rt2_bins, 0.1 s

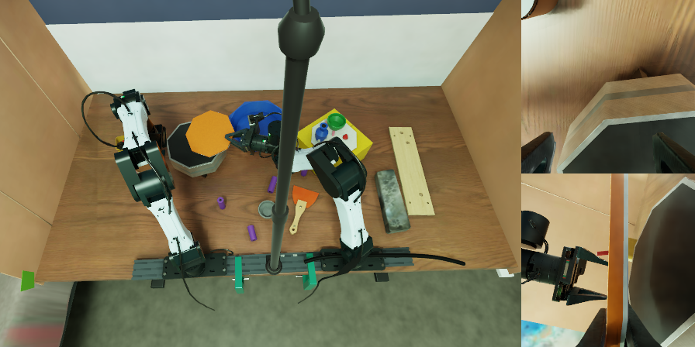R 395 134 169, 27 96 -5, 21 -11 -97, 8. L 361 367 141, 0 -9 -100, 100 8 0, 62. Camera -189 46 992, 47 -1 -88, -4 -100 0

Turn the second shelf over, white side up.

0 128 128 129 119 92 130 255 128 128 128 128 128 128 97
